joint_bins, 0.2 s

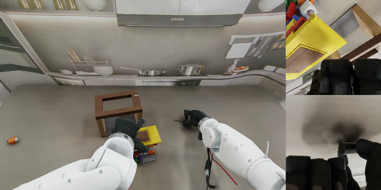R joints 130 62 -149 -43 -28 1 -7, 619 -224 12, 18 62 -76, -93 37 8, 23, tips -19 -131 178, -18 -168 177, -15 -132 119, 0 -126 108, 13 -127 98. L joints 63 -60 -25 -116 94 41 -63, 425 31 152, 14 -31 -94, 97 23 6, 90, tips -53 99 189, -52 210 189, -9 142 118, 2 139 106, 16 129 87. Camera 96 -6 694, 72 1 -69, 3 -100 1

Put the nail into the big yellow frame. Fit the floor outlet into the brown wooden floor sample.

128 129 128 129 128 128 128 67 128 128 128 128 128 128 128 128 128 128 128 128 128 128 128 135 125 121 129 131 122 130 229 128 128 128 128 128 128 128 128 128 128 128 128 128 128 128
